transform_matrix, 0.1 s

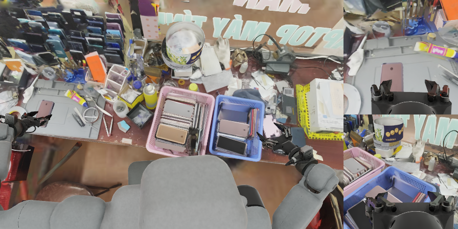R 303 -445 226, 75 31 -58, 40 -92 2, 89. L 489 606 90, 58 -19 -79, -30 -95 0, 75. Camera 60 -12 1322, 29 -2 -96, -7 -100 0
right matrix: 0.522 0.401 0.752 0.303 0.251 -0.916 0.315 -0.445 0.815 0.024 -0.579 0.226; gripper: 0.089
left matrix: 0.755 -0.303 0.581 0.489 -0.238 -0.953 -0.188 0.606 0.610 0.004 -0.792 0.090; gripper: 0.075

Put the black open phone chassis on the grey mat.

left matrix: 0.738 -0.344 0.580 0.483 -0.271 -0.939 -0.212 0.570 0.618 -0.001 -0.786 0.098
